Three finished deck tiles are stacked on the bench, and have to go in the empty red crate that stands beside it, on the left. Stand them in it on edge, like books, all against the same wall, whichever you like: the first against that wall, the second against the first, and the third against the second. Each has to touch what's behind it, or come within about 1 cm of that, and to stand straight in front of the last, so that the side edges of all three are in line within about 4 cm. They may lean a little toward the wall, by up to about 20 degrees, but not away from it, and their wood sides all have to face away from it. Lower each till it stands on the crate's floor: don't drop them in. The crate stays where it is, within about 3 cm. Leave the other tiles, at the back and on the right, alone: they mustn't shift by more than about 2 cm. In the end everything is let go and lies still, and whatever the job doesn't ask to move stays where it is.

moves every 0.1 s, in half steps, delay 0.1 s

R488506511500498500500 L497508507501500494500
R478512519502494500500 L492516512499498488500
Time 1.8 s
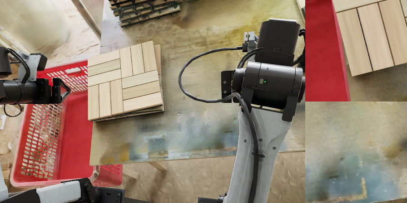C562 R522640312504589546600500491098 L386640327504589546599501489098

R459522537504490501484 L487528523499496478500
R448532552506488501484 L485536536501498469500
R447528556508488500491 L490536541503500467500
R448528562508490500486 L493536544507502464492
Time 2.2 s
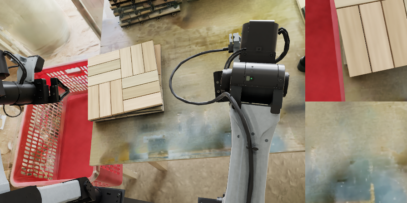C562 R515644317500589546600500499083 L382645329510589544599491495098

R449528568511492502487 L496532546510504461492
R444532571511490502493 L494534546510504461500
R462524553509494502500 L500522537510504469500
R460522554509494502487 L500522537510504469495
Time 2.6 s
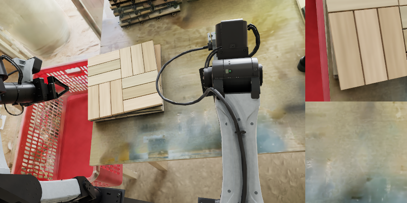C562 R505650326495588548600501509069 L378653335525586544596473498091

R457522556511494502487 L497522535511504467495
R441532566511488502493 L490532539510502461500
R456526552506492501500 L494526530508502470500
R458526554509494502487 L497526531510502469494
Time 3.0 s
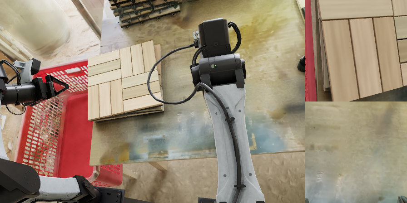C562 R498653332492586550599501515057 L376658339535582546592461499086

R455524557511492502487 L497522531511502467494
R442532564511488502493 L489532533510500461500
R456526552506492501500 L493526526508502470500
R456530552507492503487 L495526526509502467494
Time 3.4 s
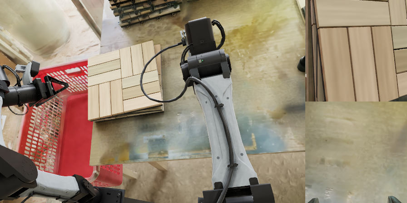C562 R490658341488585551597501523044 L373666343546575547585447502081

R455528555509492502487 L496522528511502467494
R442532564511488502493 L488532529510498461500
R454526551509490502500 L492526522507500468500
R454528553509490502486 L492526522509500467500
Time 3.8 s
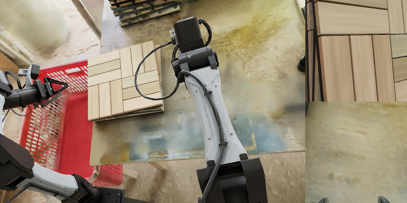C562 R484663347485584552596500528031 L371671346554569549578437503075

R451524556511488504487 L493524524511498465500
R438532564513484501493 L487534525510496459500
R450522552511488502500 L492528518507498466500
R451518556513486503489 L494528518507498466500
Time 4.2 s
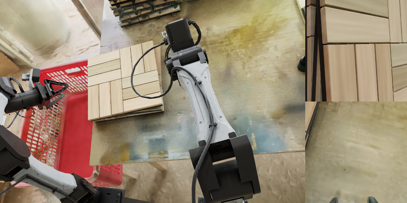C562 R477670353482584551595500532018 L368677349562560551568427504075

R448512562515486503490 L492526518509496465500
R438518573515482505500 L486536521510494459500
R445514557513484503500 L489528517507496466500
R448520554511486504494 L491530516507496466500
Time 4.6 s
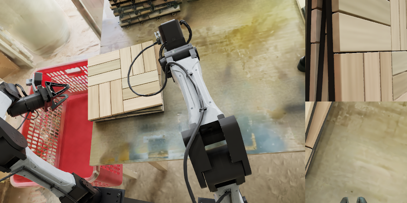C562 R470677361479583552592499539006 L365686351569550553555417507075

R449522558513488503494 L490526519509494465500
R441530568513488505500 L485534524508492461500
R452524551511490504500 L486522519507494468500
R457532546507492503500 L493520526506496472500
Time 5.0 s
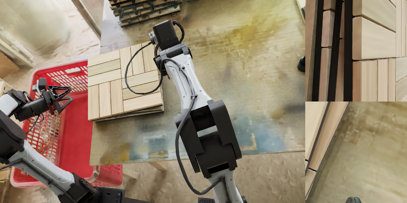C562 R465683367477582553591499542000 L364693353573541554544411508075

R461532545507494503500 L501516533509500474500
R462534549507494505500 L503518534509500476500
R466542534502496502500 L518518529506504478500
R474538524 L534508523504508483500
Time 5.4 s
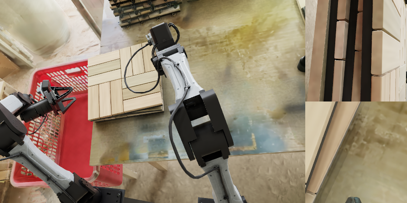C562 R460692373476582551590499544000 L362700357576534555535407509075

R476526520502496502500 L538498526505510487500
R479518519 L532496524505508487500
R481516516502498502500 L524496515503506487500
R483516514500498502500 L519496510501504487500
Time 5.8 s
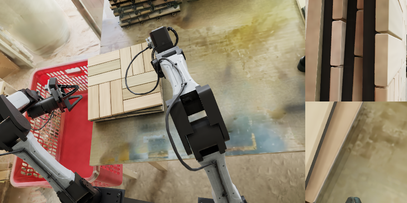C562 R459696373476583550590499544000 L367701359580533551534406507075

R482516512 L516492507501502487500
R482516512500496502500 L520490506501502487500
R482516512 L519492504501502487500
R482512512500496502500 L515492505501502487500
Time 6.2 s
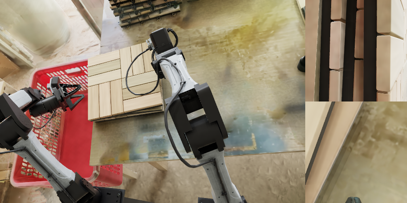C562 R459699374476584549589499545000 L369702360581533549535406506075

R482510510 L511492504501500487500
R484504510 L509492502501500487500
R483502508 L509492502499500488500
R483500508 L509492502499500488500
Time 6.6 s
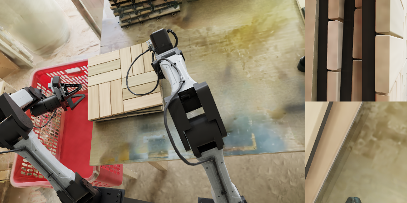C562 R458700374476584548589499545000 L370702360581532549534406505075

R484500510 L507492503500500490500
R484500510 L504492501500500492500
R486500509 L502494500
R487500507 L502496500
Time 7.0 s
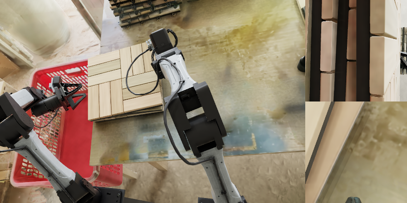C562 R457700374476584548589500545000 L371701361583528549530405505075

R491500504
R495498503
hold
hold
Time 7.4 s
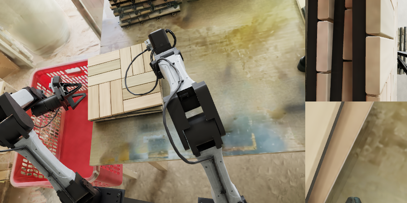C562 R456700375475584549589500546000 L371701361583528549529404505075

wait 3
R496502499
R489502498500498498500
R472502496500494500500
R460500494502492500500
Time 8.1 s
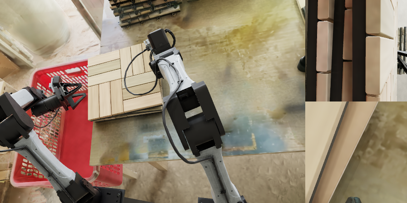C562 R455700375474583549588500547000 L371701361583528549529404505075

R446500489502490500500
R438500489502488500500
R455500491502492500500
R446500487500488502500
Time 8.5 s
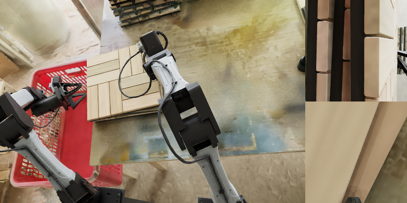C562 R449700375473583549587498550000 L371701361583528549529404505075

R441500482499486504500
R437502481499486504500
R438502479499486504500
R448502478497488505500
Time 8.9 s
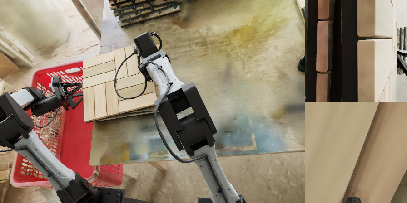C562 R444700375473582550585497552000 L371701361583528549529404505075

R453502481497488505500
R457502483497490505500
R457502481497488505500
R455504479497488505500
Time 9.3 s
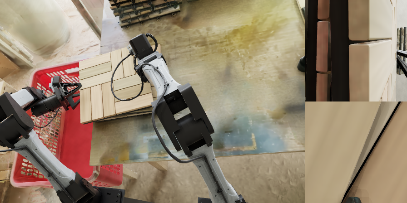C562 R441700374472582550584497554000 L371701361583528549529404505075

R454504477497488505500
R457504479497488505500
R459504480497490505500
R463504481497490505500
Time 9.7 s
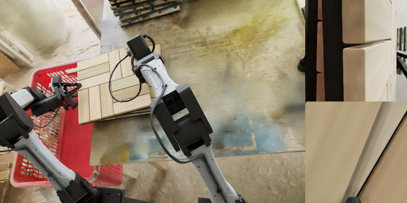C562 R439700374471582549583496555000 L371701361583528549529404505075

R468504482495490505500
R470504482495490505500
R470504482495492505500
R469504480497492505500
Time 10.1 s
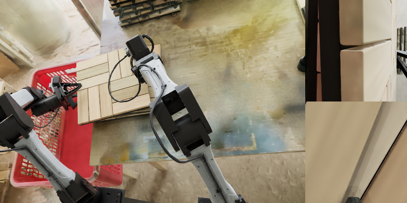C562 R438700374471582549583496555000 L371701361583528549529404505075

R471504482497492505500
R478504484497492505500
R488504490497496503500
R499504496
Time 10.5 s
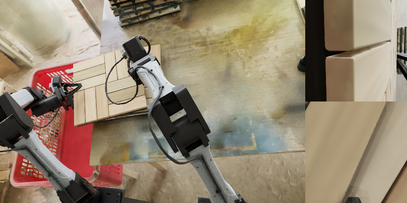C562 R434700372467582548581498558000 L371701361583528549529404505075

R506504499
R506504501
R506504501
R506504501
R506504501
R506504499
R506504499
R506504499
R506504499
R506504499 L500500500500500500460
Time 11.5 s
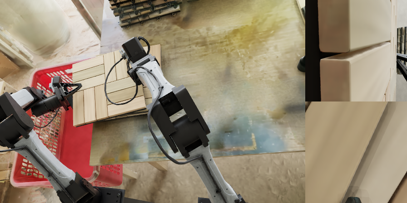C562 R434700372467582547581499559000 L371701361583528549529404505075

R504504499 L500500500500500500460
R506504499 L500500500500500500460
R504504499 L500494502502498498463
R504504499 L500496502502500500465
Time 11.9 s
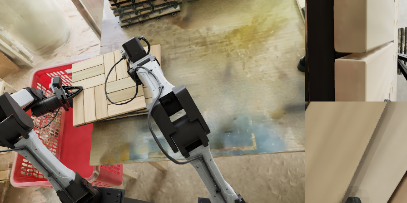C562 R434700372467582547581499559000 L371701360583527549527404507034

L500502502503502505467
L500502502503502505467
L500502502503502505467
R511494502 L500494502503502505490
R519488504502504500500 L500486502503502505490
R541478510502508502500 L503458503503502505490
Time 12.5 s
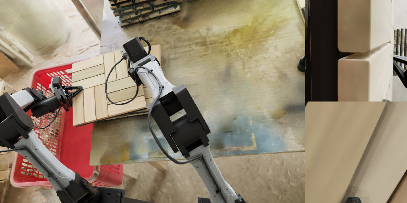C562 R434701371466582546581500559000 L371701360583526549526404507034

R561464516504512501500 L505430503501502506490
R574448529509516502500 L505402503501502506490
R587436541513520501500 L505382503503502505490
R587432541514522499500 L505382503503502505470
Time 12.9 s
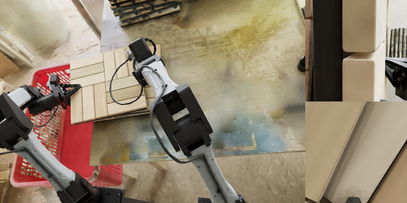C562 R439703371467584544582503557000 L371694361583527549527404507029

R580428540516520499500 L493388497501496506473
R576430539516520499500 L482390494502492508476
R575432537516518499500 L475386489503488503476
R573438535514518499500 L461378482502478500476
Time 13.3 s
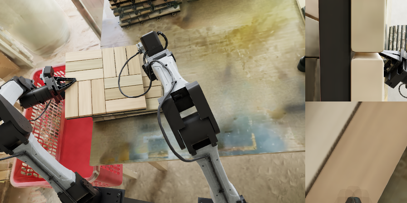C562 R449701375470583547586503551000 L373683361582532547533406507025

R566440533514516499500 L445372475503468495490
R555438529514514499500 L439372472504464491490
R540438524514512497500 L433378465504458489490
R531438520514510497500 L435388463503456485490
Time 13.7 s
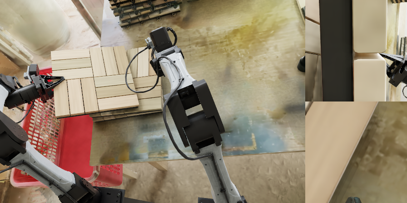C562 R456701377472583548589503546000 L365673357573542555542410512024

R527438519514508497500 L450394466506460480490
R525436521516508499500 L448392466508456482490
R525436521516508499500 L445392463511454483490
R525436521516508499500 L461398472513462483490
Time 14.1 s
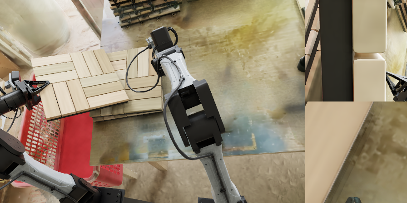C562 R457700377472583549589503546000 L353668350555550567543414528024

R523442520514508499500 L457398472515460486490
R517460515510506498500 L453398473518458488490
R508482510505504497500 L451398470518452490490
R501498506 L444394467520450496490
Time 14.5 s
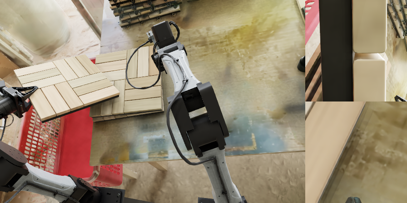C562 R459693379474580554590500543000 L344665344537556574536418545024

R499502504 L443392471523450501490
R498504500 L444392475526450505490
R496504501 L448394478528452504490
R498508498 L449392480528452508490
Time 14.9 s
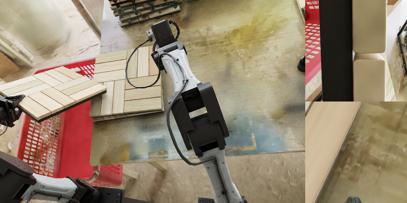C562 R460692380475580555590499543000 L335663335512563576523423560024

R498508498 L449396480527452513490
R498508498 L446398479528452516490
R498508498 L450408476525452519490
R498508498 L452416478523454524490
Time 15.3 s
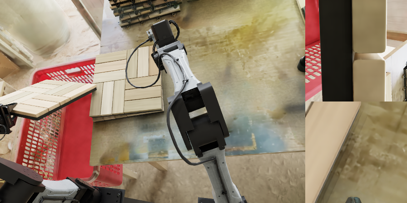C562 R460692380475580555590499543000 L331663329495568573508427568024

R500506500 L455416489524466526490
R500506500 L454422496523472530490
R500506500 L451428500521476532490
R500508498 L455434499520478535490
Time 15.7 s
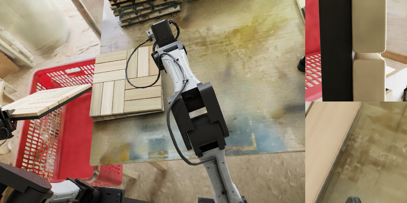C562 R460692380475580555590499543000 L331664323484572568493430572024

R500508498 L453434502518480537490
R500508498 L450434505516482537490
R500508500 L446438506515482540490
R500508500 L444442504513484540490
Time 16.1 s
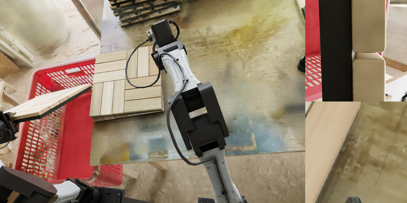C562 R460692380475580555590499543000 L332665321480572566488431571024

R500508500 L445446502513484540490
R500504500 L446442504513486540490
L456418522526492535490
L459398536536498533490
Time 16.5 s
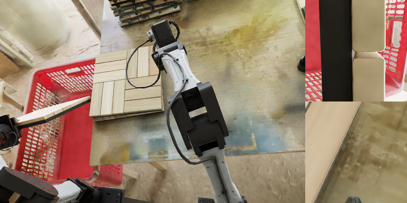C562 R460693380475580555590499543000 L329672315472580554486441580024

L462392543542502532490
L465390544541502530490
L465390544541502530490
L465394546541504530490
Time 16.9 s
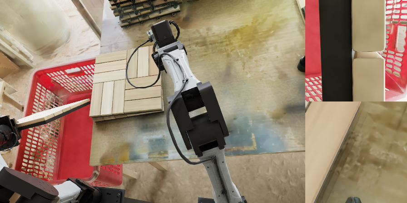C562 R460693380475580555590499543000 L329671315471579553486441580024

L465402546539504528490
L467414546534506525490
L467430538527504523490
L471448529520502518490
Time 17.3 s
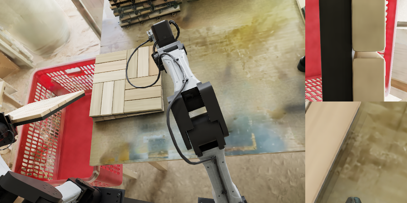C562 R460693380475580555590499543000 L328663319467571562491432573024

L476464520514500515490
L480476512509500512490
L483482508506500511490
L485488505504500509490
